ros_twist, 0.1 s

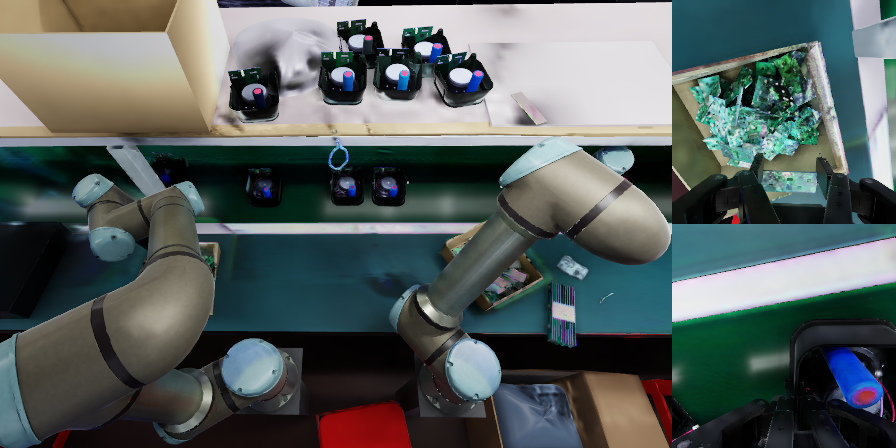R 563 -631 52, 33 -6 -94, 17 99 0, 4. L 299 481 122, -4 -28 -96, 94 -34 6, 56. Camera -126 37 1038, 50 2 -86, 2 -100 -2

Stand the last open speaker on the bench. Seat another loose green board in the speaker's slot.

right_twist: {linear: {x: 0.000, y: 0.000, z: 0.000}, angular: {x: 0.00, y: 0.00, z: 0.00}}
right_gripper: {position: 0.000}
left_twist: {linear: {x: 0.001, y: 0.001, z: 0.004}, angular: {x: 0.00, y: 0.00, z: 0.00}}
left_gripper: {position: 0.054}
